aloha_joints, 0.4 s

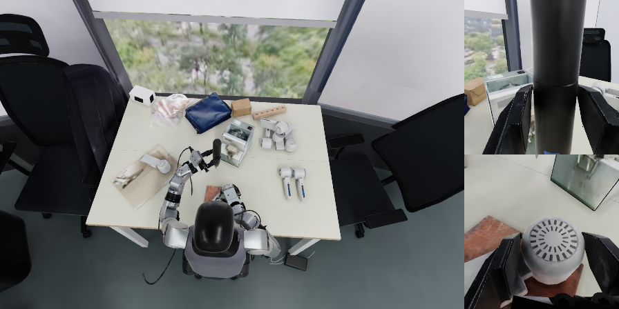R joints -10 -25 35 -40 27 49 -30, 273 -23 55, 86 34 -39, 42 -89 14, 55. L joints -37 27 -2 -5 -35 23 -37, 365 33 212, 57 -81 11, -82 -57 1, 37. Camera -177 -44 1176, 49 1 -87, 6 -100 2
[-0.639, 0.465, -0.042, -0.091, -0.615, 0.407, -0.648, 0.46, -0.174, -0.433, 0.615, -0.703, 0.465, 0.849, -0.521, 0.69]

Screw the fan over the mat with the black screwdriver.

[-0.113, 0.558, 0.182, -0.497, -0.790, 0.269, -0.900, 0.00, -0.174, -0.433, 0.615, -0.703, 0.465, 0.849, -0.521, 0.18]
